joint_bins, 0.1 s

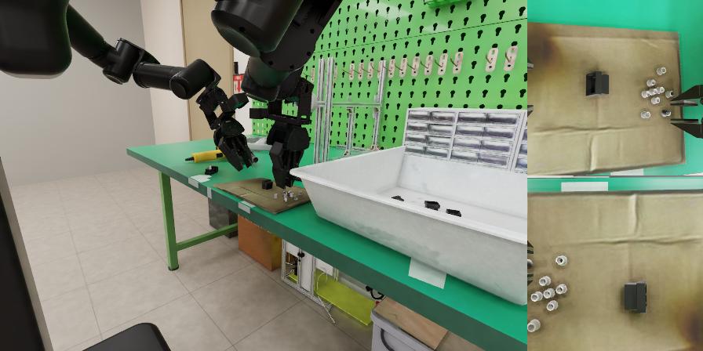R joints -50 -42 77 -102 11 56 69, 439 -185 56, -1 9 -100, 100 1 -1, 16. L joints -54 35 -81 -99 30 44 -27, 449 8 62, 17 -53 -83, -99 -9 -14, 30. Camera -11 -660 255, 60 75 -27, 78 -63 0

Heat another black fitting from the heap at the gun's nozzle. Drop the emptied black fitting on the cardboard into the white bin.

134 130 116 137 116 112 121 38 124 133 130 118 135 152 131 68
